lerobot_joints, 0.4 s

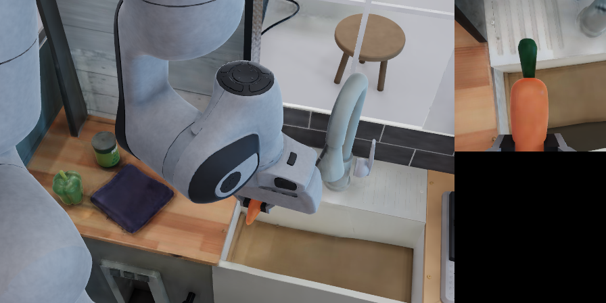R joints -32 14 -7 -165 -8 185 21, 276 -213 208, 6 -7 -100, -11 -99 6, 20. Camera -229 -294 949, 62 16 -77, 25 -97 0
{"j1.pos": -31.8, "j2.pos": 14.5, "j3.pos": -7.0, "j4.pos": -165.4, "j5.pos": -8.3, "j6.pos": 185.1, "j7.pos": 21.2, "grip.pos": 25}

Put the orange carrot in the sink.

{"j1.pos": -52.7, "j2.pos": 22.9, "j3.pos": 1.3, "j4.pos": -158.0, "j5.pos": -15.4, "j6.pos": 186.7, "j7.pos": 11.6, "grip.pos": 19}
